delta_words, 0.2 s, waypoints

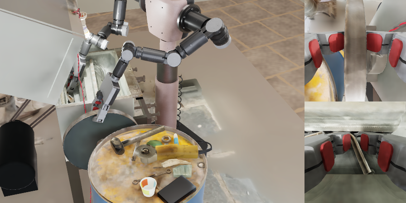R -559 1490 2063, -43 90 -7, -22 -3 97, 24. L -310 1304 1540, -46 88 -11, -24 -1 97, 12. Base. Head -10 60. Camera 1378, 0 61 79, 100 0 0

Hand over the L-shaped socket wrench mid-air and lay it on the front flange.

R close 1 L left 1 tipaway 0 close 1 B500500500
